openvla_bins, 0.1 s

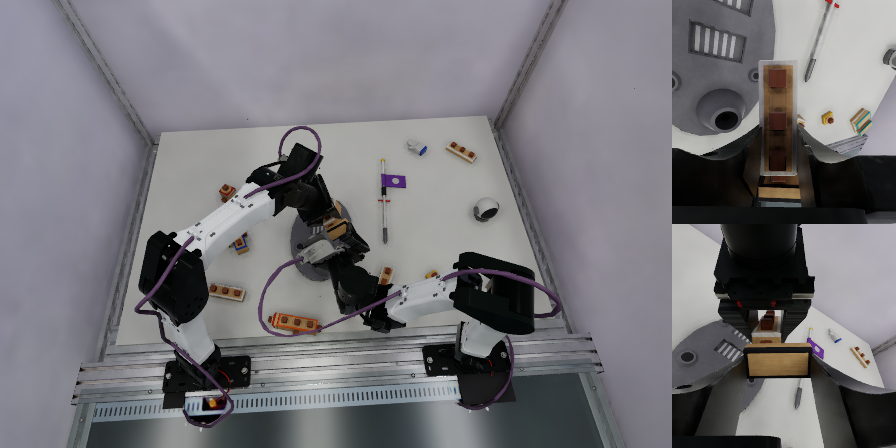R 3 19 906, -26 -84 48, 82 -45 -34, 63. L -13 -19 960, 41 9 91, 83 -46 -33, 31. Camera 974, -1 -51 -86

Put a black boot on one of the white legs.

128 128 128 129 127 129 59 128 128 128 128 128 128 0
